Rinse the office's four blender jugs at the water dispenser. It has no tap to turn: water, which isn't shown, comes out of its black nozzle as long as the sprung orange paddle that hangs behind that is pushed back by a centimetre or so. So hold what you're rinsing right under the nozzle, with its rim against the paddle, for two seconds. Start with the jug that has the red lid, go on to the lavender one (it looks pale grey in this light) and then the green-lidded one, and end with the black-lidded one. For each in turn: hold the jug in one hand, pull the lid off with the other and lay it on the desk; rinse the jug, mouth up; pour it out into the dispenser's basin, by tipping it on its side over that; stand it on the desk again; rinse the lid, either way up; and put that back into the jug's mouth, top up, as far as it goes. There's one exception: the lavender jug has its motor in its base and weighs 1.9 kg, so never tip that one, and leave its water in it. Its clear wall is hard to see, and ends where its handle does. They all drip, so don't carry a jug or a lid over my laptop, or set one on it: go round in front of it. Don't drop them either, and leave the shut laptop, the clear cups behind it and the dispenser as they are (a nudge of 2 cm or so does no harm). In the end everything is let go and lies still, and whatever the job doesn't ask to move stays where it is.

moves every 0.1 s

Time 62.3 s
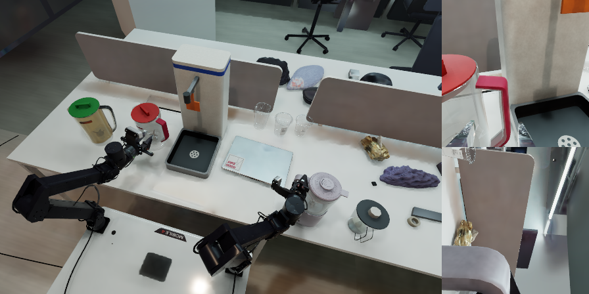C553 R585700368548500588493400504011 L425704423549508586587503450035

L497496496498500501500
L497495495
L498496496
L500499498
hold
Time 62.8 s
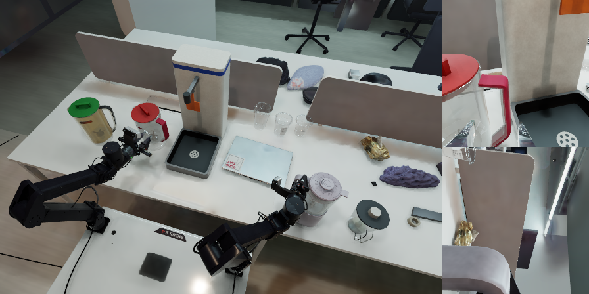C553 R585700368548500588493400504011 L424703421549510586587503450035

hold
hold
hold
R499492500498502493491
R499483500496504487491
R500476499494506481491
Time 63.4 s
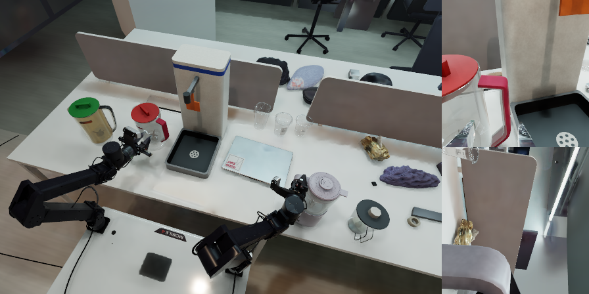C553 R584700368548502588490401508011 L424702421549510586587503450035

R502468498495508477490
R501461497496508474490
R501454497497507472490
R501448497498507470488
R500441496500507467486
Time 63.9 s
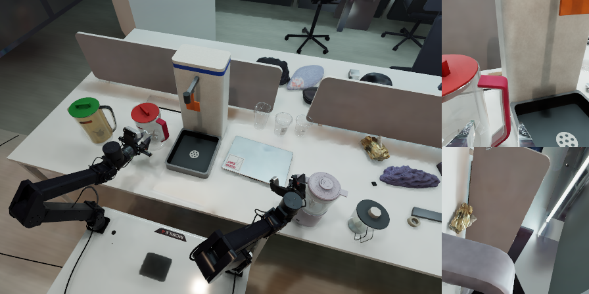C553 R584700368554508584475406524017 L424702421549510586587503450035

R500434495501508464485
R500427495502508462484
R501428494505507466483
R501429493508505470481
R501429493510505472481
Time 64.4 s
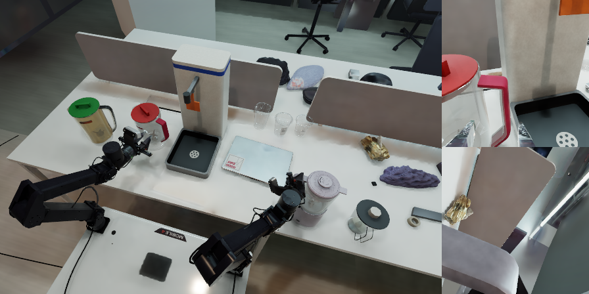C553 R583700369555510583465412534021 L424702421549510586587503450035

R501428493511505473481
R502428493511505473490
R502429492512505473490
R500432494512503475490
R498439496513502478479
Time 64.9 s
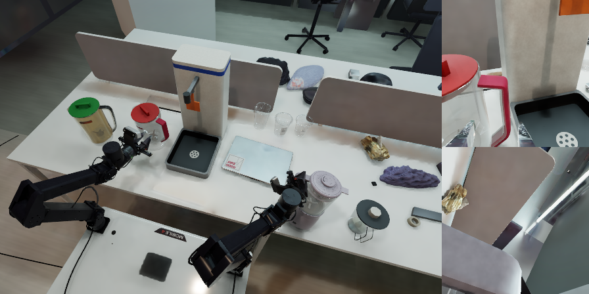C553 R584697368557508581461415536024 L424702421549510586587503450035

R497446497512501480478
R498448497512501481478
R498451497512501482478
R497456498511500484490
R497464498510500487490
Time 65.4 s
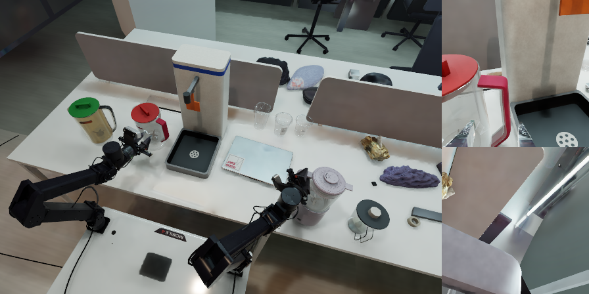C553 R584690368558500581454418533024 L424702421549510586587503450035

R497472498508500490490
R497479499506500492490
R498483499505500493490
R498484499505500494490
R498483499505499494490
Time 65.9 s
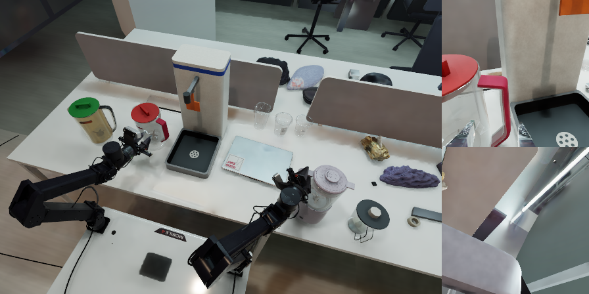C553 R584688368559497581452418532024 L424702421549510586587503450035

R498483499505499494490
R482483498505495493490 L504493497498505502540
R467483496505491493490 L508486494497510503540
R457484495504488494490 L511483490497514504539
R469490500503490496490 L508493492498510504520
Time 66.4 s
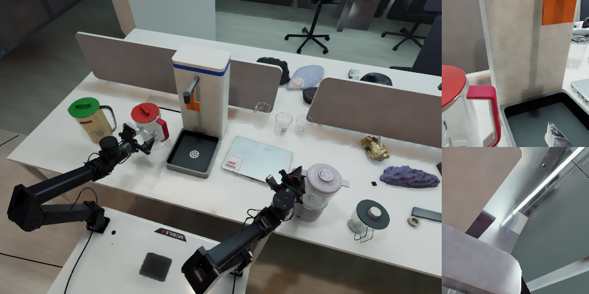C553 R575683366552493585447419526024 L426697420558513580581503441083

R469495501502490497490 L508494492498510504508
R467498498502490498490 L509489491498512505500
R461497496502489498490 L510482489498515505500
R475494498502492497490 L507490492499511504500
R474493499503491497490 L507493491498511504500
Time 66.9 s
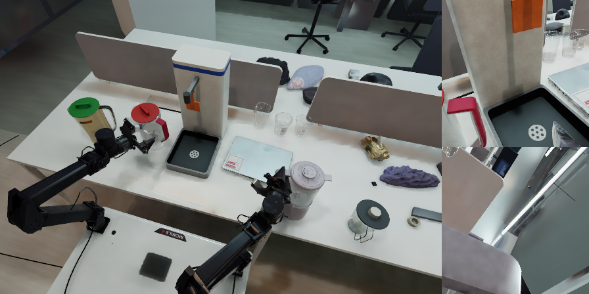C553 R560684366538495592444419518024 L430691416569519569570505429087

R467492500503488497490 L508490490498512504500
R461491498504487497490 L509484488498515505500
R473493501503490497490 L506492492498510504500
R472495503503489498490 L506493491498511504500
R469495503503488499490 L507490489498513505500
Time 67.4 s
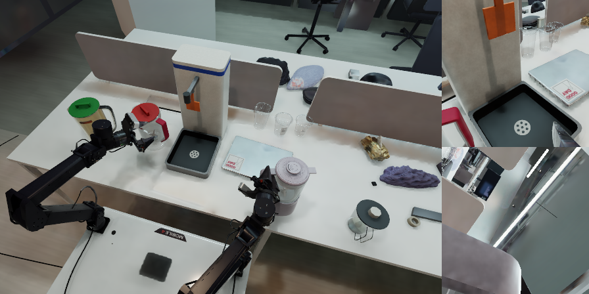C553 R546683365522494597441420508024 L433685413579525556557505418087

R467494501503488499490 L508485487498515504500
R464493503503485498490 L508485485498516505500
R462492504503484498490 L508485484497517505500
R467491504504486498490 L507488485498516505500
R466489504504486498490 L507488484497517505500
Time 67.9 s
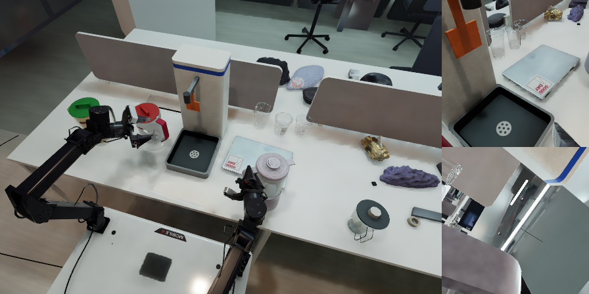C553 R528684367498496600442419495024 L436676408588531536536506407087

R465486504505485498490 L508487483497518505500
R473485503506489498490 L507489484498515503500
R471483503506487498490 L509490483497516503500
R467482505506485498490 L511487481497518504500
R472482504507488498490 L509489482498516503500
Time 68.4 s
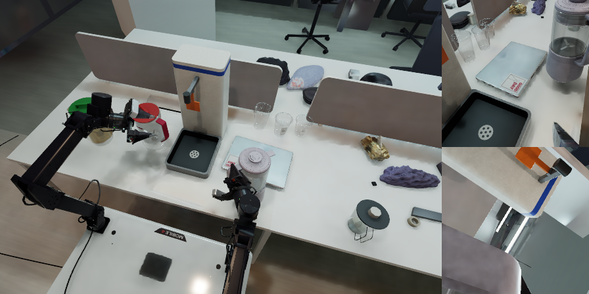C553 R513683368476497597445418484024 L440668402592537514513504401087

R469482503507486499490 L511491479497516503500
R465480503508485499490 L514489478497518503500
R470480502508487499490 L513490479497516502500
R468477501509486500490 L514492478496516502500
R465476501510485500490 L516489476496517502500
